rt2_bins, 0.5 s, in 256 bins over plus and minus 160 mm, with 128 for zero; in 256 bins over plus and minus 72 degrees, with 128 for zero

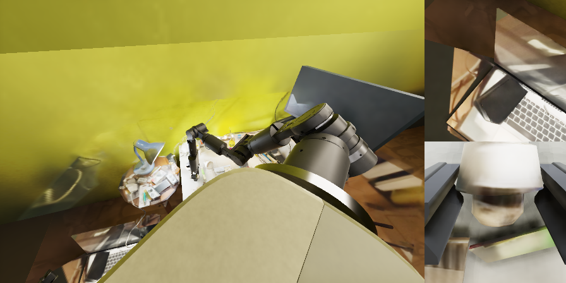R 506 -351 33, -10 7 -99, 57 -81 -11, 40. L 596 409 98, 74 1 -68, 1 -100 0, 78. Base. Head -49 46. Camera 98 -46 876, 46 -52 -72, -75 -67 0

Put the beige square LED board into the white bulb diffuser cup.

0 128 131 156 127 125 132 67 128 128 128 128 128 128 0 128 128 128 128 128
